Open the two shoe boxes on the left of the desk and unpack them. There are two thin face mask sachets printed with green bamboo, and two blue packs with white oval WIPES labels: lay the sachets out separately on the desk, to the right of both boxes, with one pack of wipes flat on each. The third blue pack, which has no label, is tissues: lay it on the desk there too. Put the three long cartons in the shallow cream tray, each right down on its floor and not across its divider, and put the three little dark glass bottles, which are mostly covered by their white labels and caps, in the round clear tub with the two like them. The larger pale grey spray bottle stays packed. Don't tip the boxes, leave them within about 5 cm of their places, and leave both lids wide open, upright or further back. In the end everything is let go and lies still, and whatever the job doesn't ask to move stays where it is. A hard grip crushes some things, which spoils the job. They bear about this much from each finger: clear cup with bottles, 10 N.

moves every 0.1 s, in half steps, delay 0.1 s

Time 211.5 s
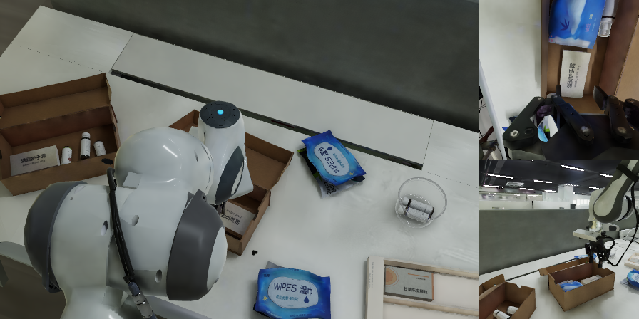C560 R493784388500600499536501593042e469639306

R497502493495456513487
R495502495497454514500
R495502495496454516500
R493502494496454516500
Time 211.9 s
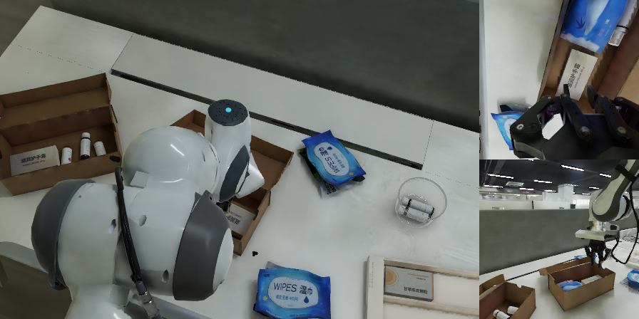C560 R493784387497600496517504598029e471640307

R495502495496456516500
R495502495496456516500
R493504494496456516500
R493504494496454516500
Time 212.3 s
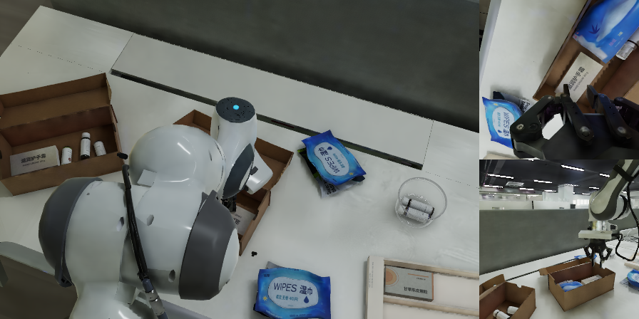C560 R493785386492599493491507599029e472640308

R493504494496454516500
R493502496496454516500
R495502497496456516500
R495502497496456516500
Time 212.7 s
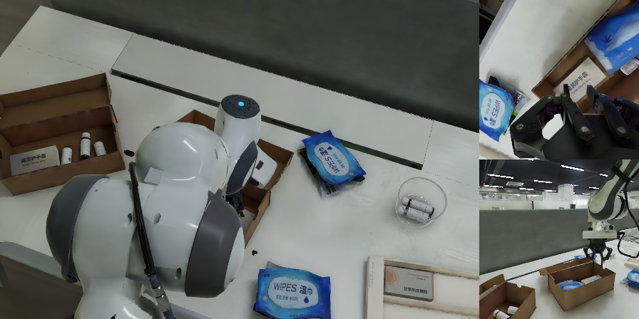C560 R493786385490599488468508594029e474641309

R495502495496454516500
R497502495496454516500
R497502495496454516500
R499504496497454514500
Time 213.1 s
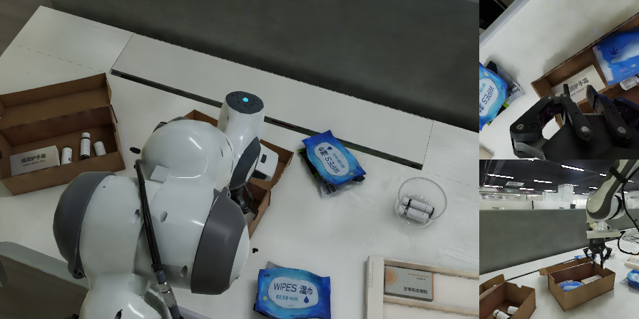C560 R492786385487598485450507586029e475642310

R499504496497454514500
R499504494497452512500
R501504494495452511500
R502502492495452511500
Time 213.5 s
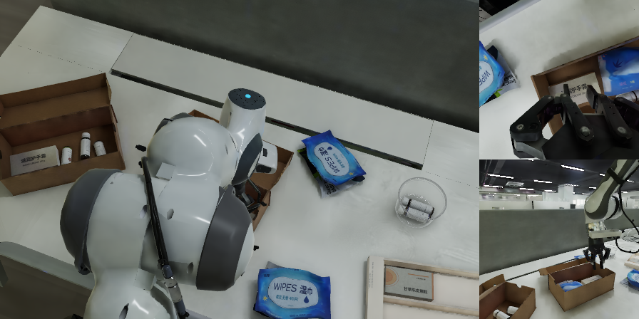C560 R491787384486597480429504571029e477644312

R503502495495452511500
R504504493495452511500
R504504493495454511500
R501516486498468510500
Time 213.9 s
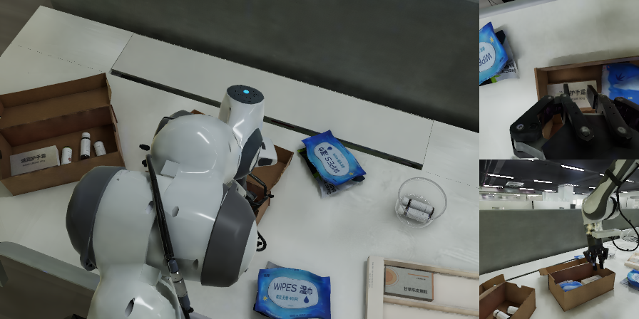C560 R491787383487596475415502553029e478645313

R499528479498480508500
R497538477499488504500
R496546474500492502500
R493550476
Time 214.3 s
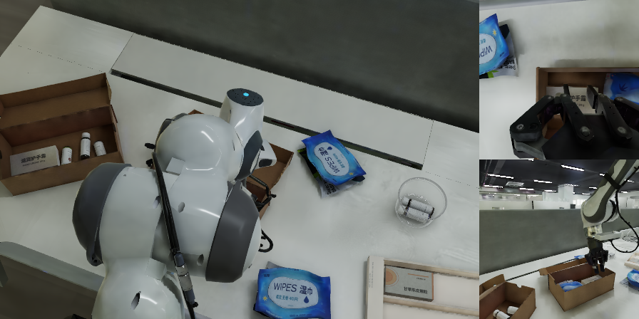C560 R491792381486595472412501547029e479647315

R493552476
R493550478
R494546480
R497540485
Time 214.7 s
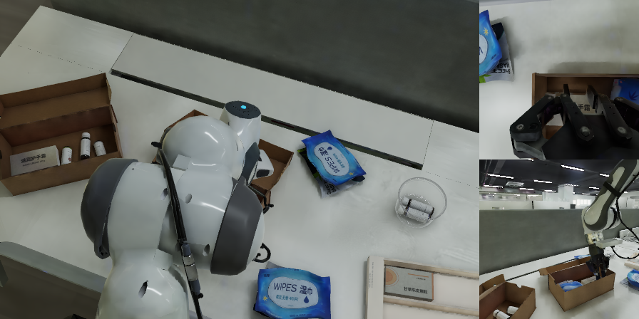C560 R489799378486595472411501546029e480649318

R499534487
R500528492
R502526492
R501524494
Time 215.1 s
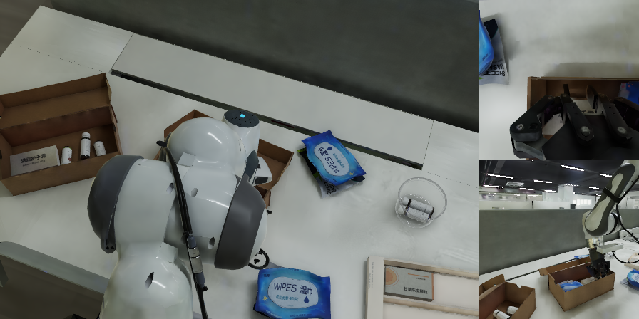C560 R489804378486595472411500546029e481652321

R501524494
R503520497
R503520497
R502520498
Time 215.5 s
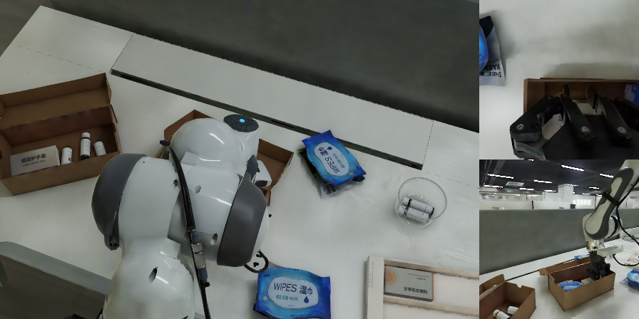C560 R489807377486595472411500546029e482653322

R504518499
R504514499
R504510499
R506508499
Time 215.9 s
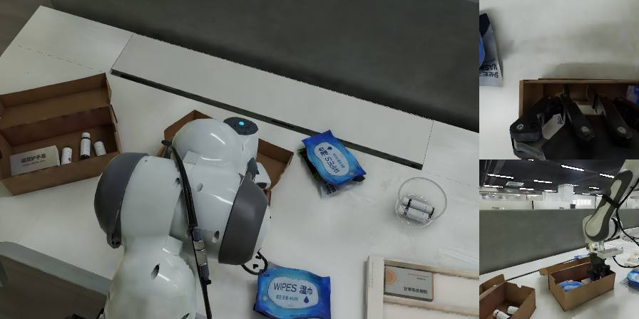C560 R488808377486595472411500546029e482654323

R506506499
R507506497
R505504497
R505502497
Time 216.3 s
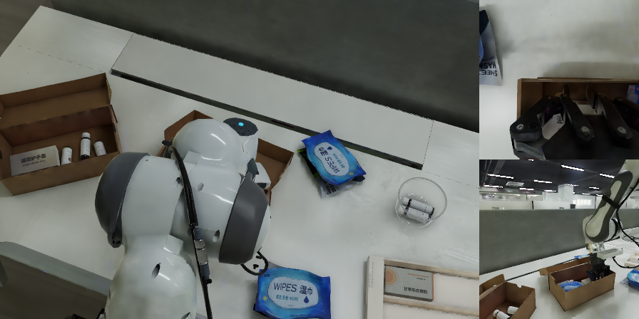C560 R489809378486595473411500545029e482654323

R503500495
R503500495
R503500495
R503500495
R503500495
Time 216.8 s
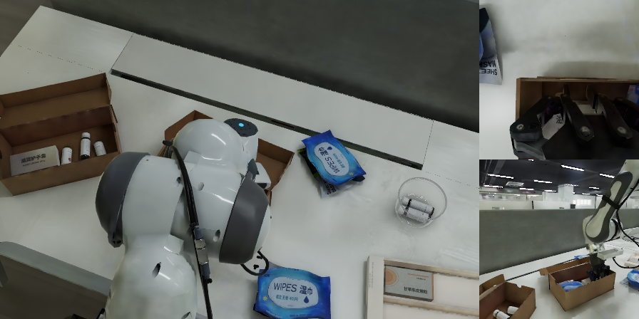C560 R489809377486595473411500545029e482654323

R501500496
R502498500
R505498505
R506498510
R509498514
R507498514
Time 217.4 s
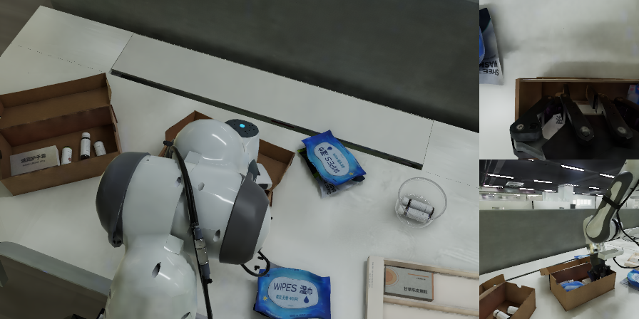C560 R490809377486595473411500545029e482654323

R507498516
R505498515
R503498515
R503498515
R501498515
